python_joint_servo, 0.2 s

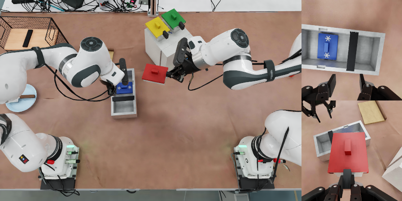R joints -54 50 104 -141 -59 146 15, 320 -70 285, 10 54 -83, 97 -25 -5, 17. L joints -44 -15 -4 -149 -3 133 34, 282 220 200, -3 -1 -100, -98 -18 4, 48. Camera -90 27 1044, 34 0 -94, 0 -100 0
right.servo_j([-0.936, 0.872, 1.822, -2.466, -1.034, 2.546, 0.263])
right.gripper.move(0.017)
left.servo_j([-0.773, -0.270, -0.065, -2.602, -0.045, 2.314, 0.591])
left.gripper.move(0.048)

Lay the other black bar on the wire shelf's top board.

right.servo_j([-1.063, 0.826, 1.903, -2.550, -1.113, 2.602, 0.385])
right.gripper.move(0.000)
left.servo_j([-0.793, -0.229, -0.096, -2.610, -0.006, 2.378, 0.615])
left.gripper.move(0.049)
